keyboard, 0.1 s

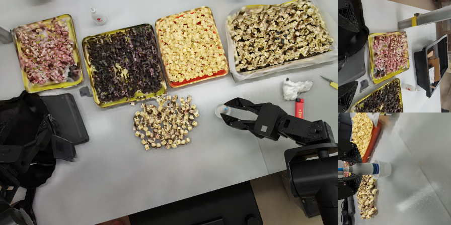R 112 787 75, -71 65 29, -37 1 -93, 24. L -436 732 54, 0 59 81, 100 -1 1, 92. Camera 861, -6 99 9, 100 7 0

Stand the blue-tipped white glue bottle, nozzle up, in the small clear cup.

R> f5 s1 x12
